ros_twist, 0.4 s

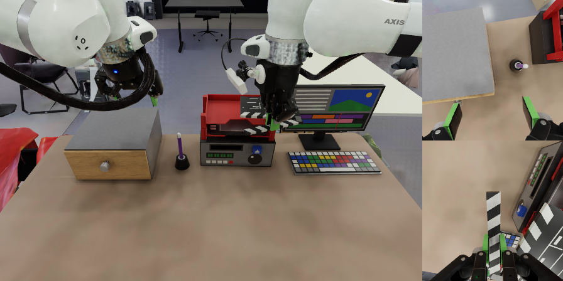R 504 -147 244, 3 -2 -100, 95 31 2, 18. L 563 198 269, 35 -2 -94, -4 -100 1, 87. Camera -9 15 598, 78 -1 -62, -1 -100 0

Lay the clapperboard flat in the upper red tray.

right_twist: {linear: {x: 0.159, y: 0.142, z: -0.020}, angular: {x: -0.02, y: -0.03, z: 0.18}}
right_gripper: {position: 0.000}
left_twist: {linear: {x: 0.000, y: 0.000, z: 0.000}, angular: {x: 0.00, y: 0.00, z: 0.00}}
left_gripper: {position: 0.087}
